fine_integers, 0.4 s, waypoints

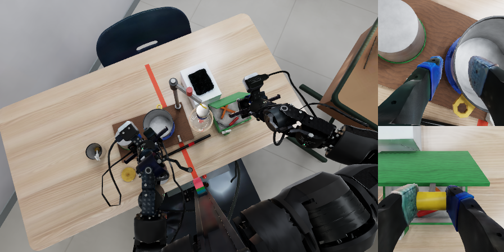R 266 -253 159, 57 -2 -82, -3 -100 0, 22. L 303 102 136, 66 6 -75, 25 -96 14, 25. Camera 144 1 770, 18 -8 -98, -41 -91 0
26628,-25282,15877,29914,-394,9305,2178,30315,10209,13612,28639,4451,11005,2517

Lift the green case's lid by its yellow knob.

32007,-25347,17340,29881,-348,9488,40,30079,10172,13408,28628,4648,10741,2552
